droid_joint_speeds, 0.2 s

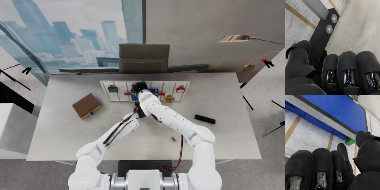R joints -44 -71 32 -96 -63 25 49, 538 37 255, 8 34 -94, -100 4 -7, 26, tips -19 -130 193, -9 -163 193, -19 -118 105, -9 -115 98, 5 -116 88. L joints -119 72 151 -73 -90 7 47, 547 -5 54, 86 -50 5, 5 -1 -100, 20, tips -17 139 199, -9 161 189, -13 122 113, 1 121 103, 13 122 91. Camera 22 -5 1233, 45 1 -89, -2 -100 -2

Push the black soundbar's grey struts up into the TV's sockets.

[-0.07, 0.00, -0.03, 0.06, -0.01, 0.00, -0.11, 0.74, 0.000, 0.000, 0.000, 0.000, 0.000, 0.000, 0.000, 0.000, 0.000, 0.000, 0.000, 0.000, 0.000, 0.000, 0.000, 0.00, 0.00, 0.00, 0.00, 0.00, 0.00, 0.00, 1.00, 0.000, 0.000, 0.000, 0.000, 0.000, 0.000, 0.000, 0.000, 0.000, 0.000, 0.000, 0.000, 0.000, 0.000, 0.000]
